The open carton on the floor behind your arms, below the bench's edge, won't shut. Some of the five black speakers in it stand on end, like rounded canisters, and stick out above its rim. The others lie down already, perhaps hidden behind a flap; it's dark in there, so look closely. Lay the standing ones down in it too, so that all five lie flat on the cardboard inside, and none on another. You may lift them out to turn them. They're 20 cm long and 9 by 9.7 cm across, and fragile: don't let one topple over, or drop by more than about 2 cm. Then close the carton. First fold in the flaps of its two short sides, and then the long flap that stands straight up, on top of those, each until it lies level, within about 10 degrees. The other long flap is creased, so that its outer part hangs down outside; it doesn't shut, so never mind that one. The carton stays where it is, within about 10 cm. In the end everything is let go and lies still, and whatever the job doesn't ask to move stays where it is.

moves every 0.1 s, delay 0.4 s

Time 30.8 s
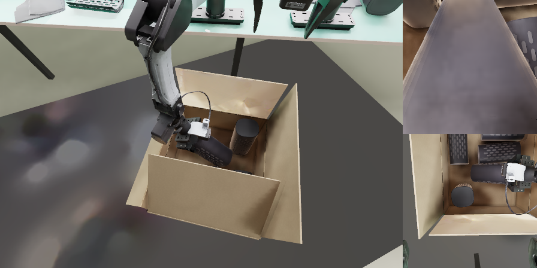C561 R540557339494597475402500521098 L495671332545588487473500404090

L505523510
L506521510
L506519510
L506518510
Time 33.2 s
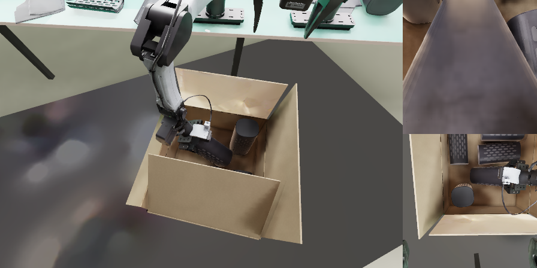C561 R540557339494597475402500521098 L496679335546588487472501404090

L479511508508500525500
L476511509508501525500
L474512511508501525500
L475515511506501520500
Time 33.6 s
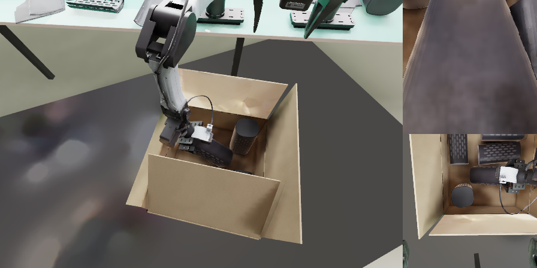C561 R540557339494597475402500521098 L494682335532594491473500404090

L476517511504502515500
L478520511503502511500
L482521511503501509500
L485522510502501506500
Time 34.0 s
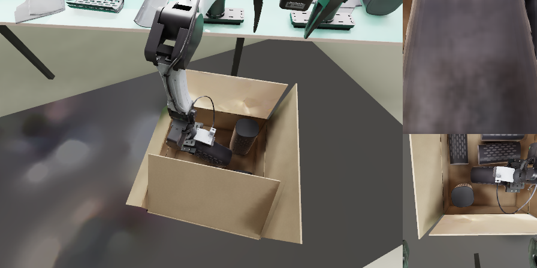C561 R540557339494597475402500521098 L491684335516599496474501403090

L487522510502501505500
L489522510502501505500
L490521510502500504500
L492521510502500504500
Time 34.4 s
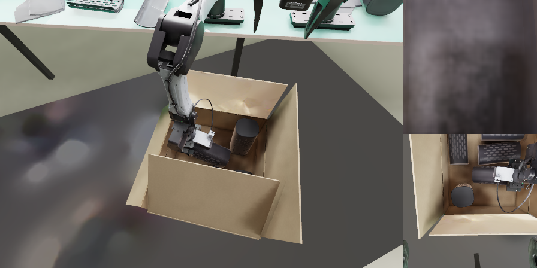C561 R540557339494597475402500521098 L487689335510599497473500404090

L493520511503500504500
L494516512503500504500
L493514512503500503500
L493512513503500503500
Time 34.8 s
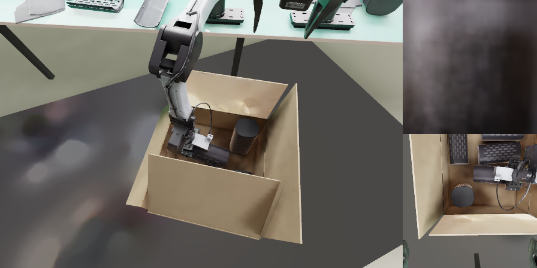C561 R540557339494597475402500521098 L486695335509600496473499404090

L492513513504500503500
L492510514504500503500
L492510514504500503500
L492510514504500503500
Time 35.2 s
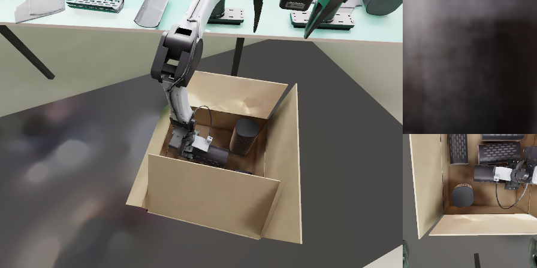C561 R540557339494597475402500521098 L486699335508600495473498404090

L492509514504500503500
L493506514504501503500
L494503514505501503500
L494503514505501502500
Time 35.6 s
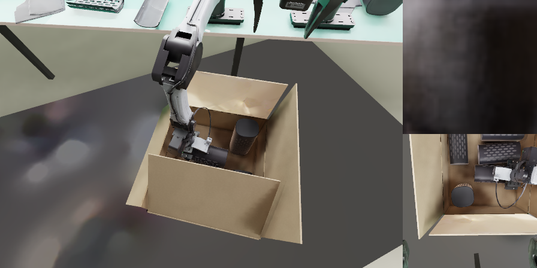C561 R540557339494597475402500521098 L485702335508600495473497404090

L494503514505500502500
L494503514505500503500
L494503514504500503500
L495502513504500502500
L496502512504500502500
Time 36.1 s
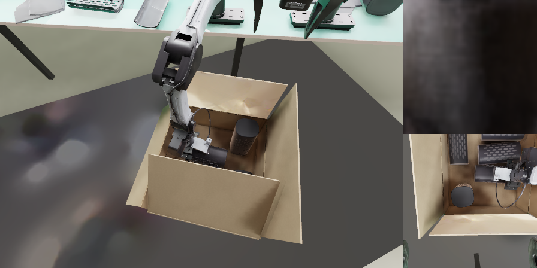C561 R540557339494597475402500521098 L485703335508600495473497404090

L496502511504500502500
L497502511504500502500
L497502511504500502500
L497502511504500502500
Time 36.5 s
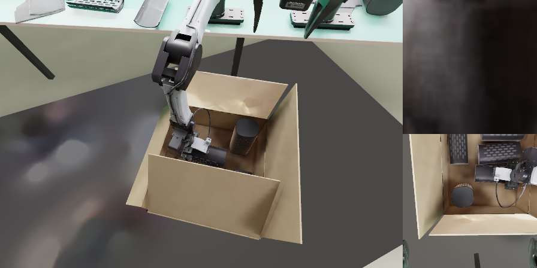C561 R540557339494597475402500521098 L485703335508600495473497404090

L498502510503500501500
L501502508
L503501506
L503501506
L503501506
L502501504
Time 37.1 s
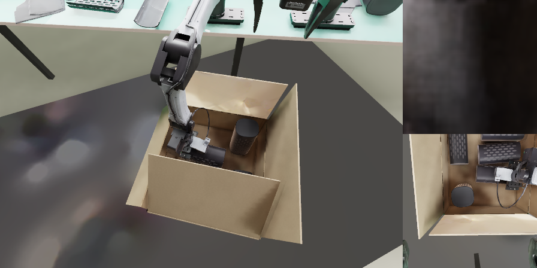C561 R540557339494597475402500521098 L483703336506600496472498404090

L502501504
L502501504
L502501504
L502501503
L502501503
L502501503
L501501503
L502501503
L502501503
L501501503
L501501503
L502501503501500500514
L502501503501500500509
L502500500500500499506
L503499494498500497500
L504498491497500497500
L504498492498501497500
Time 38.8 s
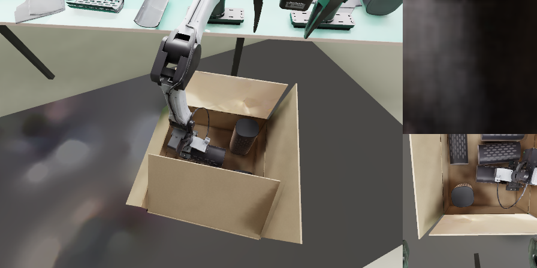C561 R540557339494597475402500521098 L482703339504600499473500404098

L502490489498501497500
L501482485498501497500
L500469485498501497500
L499455482497501498500
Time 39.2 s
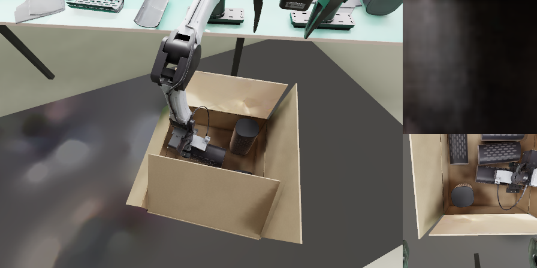C561 R540557339494597475402500521098 L482704340503600500473501404098

R500505499501503499500 L500444477496501498500
R500510499502505498500 L498439468493501500500
R500514499502507497500 L497442461490501501500
R501522499504510496500 L497442458489502501500
R502530498505512494500 L499442458489503501500
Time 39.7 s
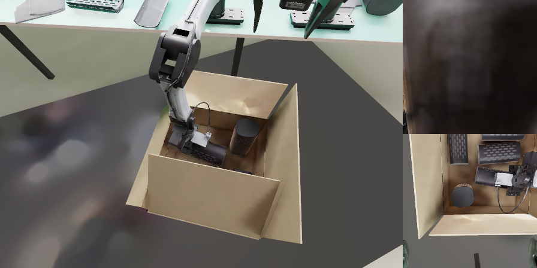C561 R540557339494597475402500521098 L485697346506600507473508404098

R501536497505514494500 L502441460489504501500
R499530497504512496500 L502452461490504501500
R498534497504516496500 L500453459489511500500
R498539495505520495500 L499451457489518500500
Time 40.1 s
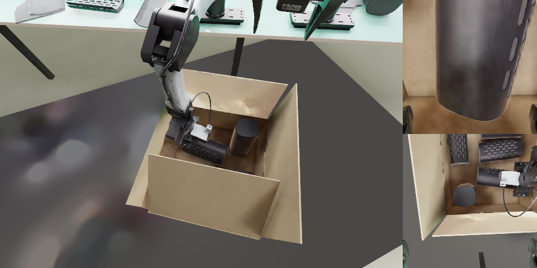C561 R541559338496597477404503527098 L485682345506600507472509404098

R499536496505517495500 L499457461489516500500
R499541496506519494500 L499454458489519500500
R498543496506521495500 L498453455488522500500
R499549496506524494500 L499448457489526499500
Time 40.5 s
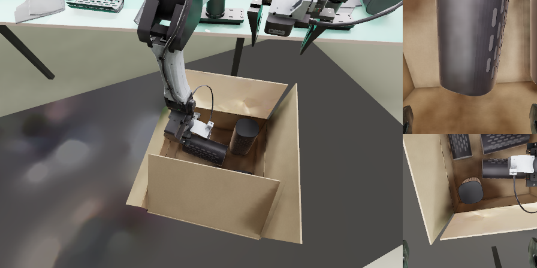C561 R541567338499598481409507540098 L485671342506600506465507407098

R501554497507526492500 L499444454488528499500
R500554497507527492500 L499443453488529500500
R500553495507527493500 L500443455488530500500
R501552495507527493500 L501443458489530499500
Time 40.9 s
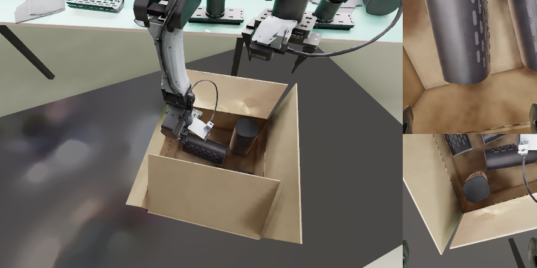C561 R541579336503599486418510556098 L485662339506600503447506415098

R503552495507527492500 L500443460489530499500
R503552496507528492500 L500442460488530499500
R503551495507528492500 L500442460488530499500
R502549493506528492500 L501441460488530499500
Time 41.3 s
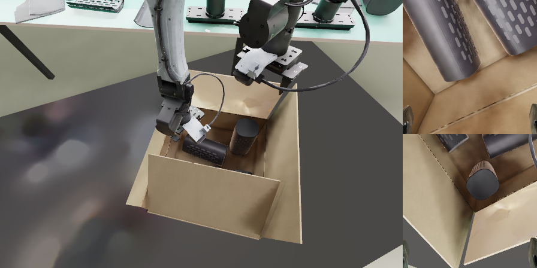C561 R541594335508599491435512575098 L484650333505600498426502432098

R501547490505527492500 L501441460488530499500
R501546488504527492500 L500440459488530500500
R501547489504528492500 L499439457488530501500
R503547490504528491500 L497436454487531501500
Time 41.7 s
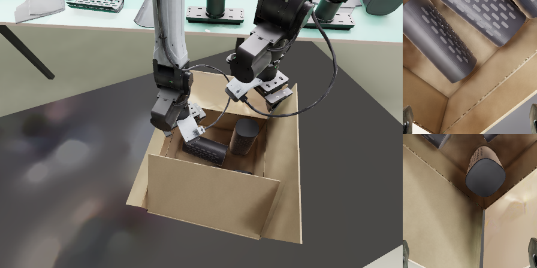C561 R542609335515599499457508590098 L484638328503600495410501456098

R503548492505528490500 L495434453486531502500
R505548497505526491500 L494436455486529503500
R506549502504524492500 L494440458486526503500
R507543507504520492500 L494447461487521504500
